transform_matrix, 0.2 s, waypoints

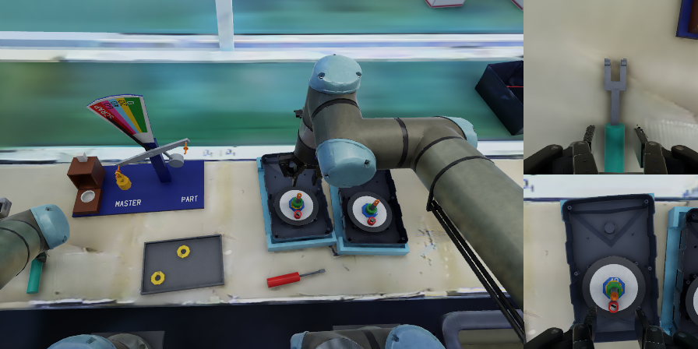R 376 -133 176, 0 0 -100, -1 -100 0, 43. L 242 525 30, 0 0 -100, 19 -98 0, 43. Camera 4 1 799, 53 -5 -85, -3 -100 4
right matrix: 1.000 -0.013 0.004 0.376 -0.013 -1.000 0.000 -0.133 0.004 0.000 -1.000 0.176; gripper: 0.043
left matrix: 0.982 0.189 0.001 0.242 0.189 -0.982 -0.003 0.525 0.000 0.003 -1.000 0.030; gripper: 0.043

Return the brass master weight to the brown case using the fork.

right matrix: 1.000 -0.013 0.004 0.376 -0.013 -1.000 0.000 -0.133 0.004 -0.001 -1.000 0.176; gripper: 0.042
left matrix: 0.982 0.190 -0.002 0.242 0.190 -0.982 -0.004 0.525 -0.003 0.004 -1.000 0.015; gripper: 0.038
